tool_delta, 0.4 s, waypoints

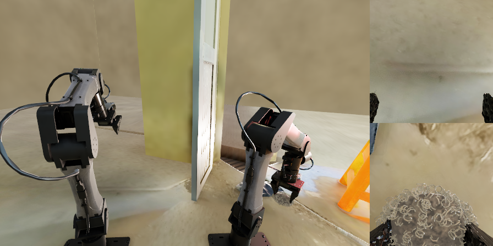R 417 475 582, -2 100 -1, 69 1 -72, 54. L -321 241 668, -3 89 45, 100 0 5, 94. Camera 540, 1 28 96, 100 -3 0

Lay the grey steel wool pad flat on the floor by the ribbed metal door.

R460346473499500555484 L500500500
